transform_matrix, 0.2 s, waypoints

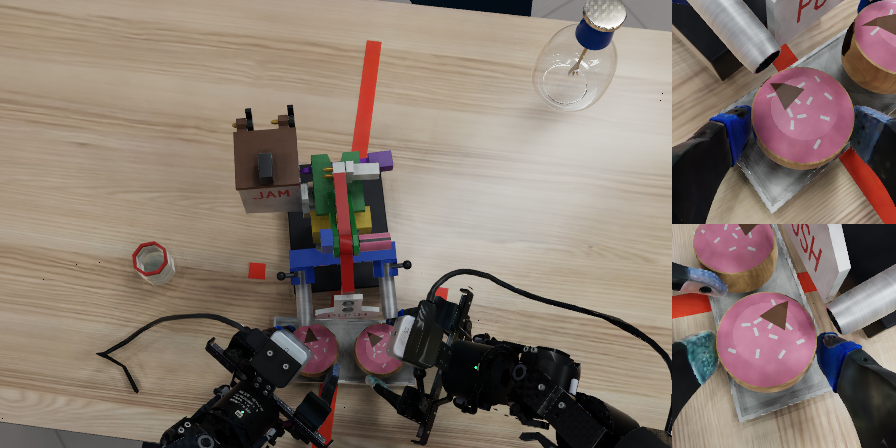R 211 -57 30, 18 76 -62, 97 -23 1, 60. L 203 19 23, 70 -46 -55, -55 -84 2, 60. Camera 60 -25 895, 32 4 -95, 12 -99 0
right matrix: 0.134 0.974 0.183 0.211 0.607 -0.227 0.762 -0.057 0.783 0.008 -0.622 0.030; gripper: 0.060
left matrix: 0.468 -0.546 0.695 0.203 -0.289 -0.838 -0.463 0.019 0.835 0.016 -0.550 0.023; gripper: 0.060

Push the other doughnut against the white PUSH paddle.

right matrix: 0.132 0.975 0.181 0.213 0.599 -0.224 0.768 -0.055 0.789 0.007 -0.614 0.025; gripper: 0.058
left matrix: 0.465 -0.552 0.692 0.203 -0.294 -0.834 -0.467 0.020 0.835 0.014 -0.550 0.022; gripper: 0.057
